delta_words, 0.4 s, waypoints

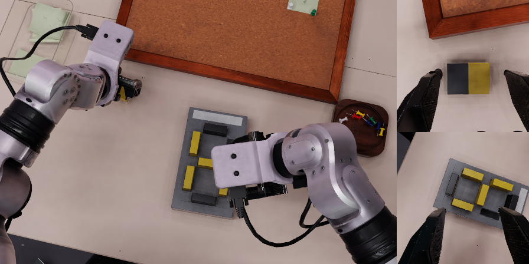R 48 706 118, -54 84 -1, -16 -9 98, 51. L -131 808 289, 18 90 40, 92 -1 -38, 61. Camera 844, 0 97 24, 100 0 0

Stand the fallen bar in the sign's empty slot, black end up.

R open 1 L left 3 down 22 tipleft 1 close 1
